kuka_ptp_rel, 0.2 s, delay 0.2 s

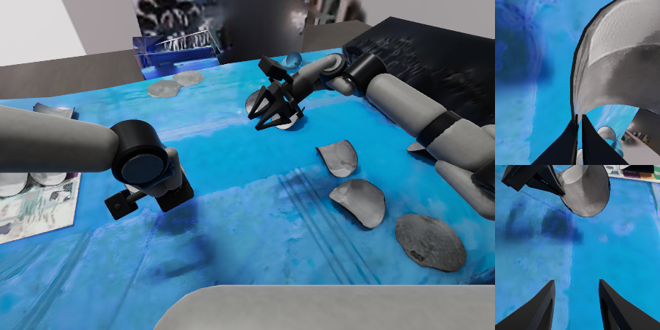R joints -41 28 -32 -92 12 9 -85, 528 33 218, -27 77 -57, 92 39 9, 38. L joints -85 64 -103 -126 -116 -46 -38, 420 225 133, 65 21 -73, 59 47 66, 3. Torso joints 560. Base. Camera 64 58 549, 70 -1 -72, 0 -100 1

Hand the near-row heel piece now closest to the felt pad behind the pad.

R: PTP_REL {A1 -0.81, A2 0.52, A3 -0.89, A4 0.66, A5 1.51, A6 -0.99, A7 1.08}
R: GRIP(37.6)
L: PTP_REL {A1 -0.48, A2 -8.13, A3 1.01, A4 0.04, A5 -2.36, A6 -3.41, A7 2.81}
L: GRIP(0.2)
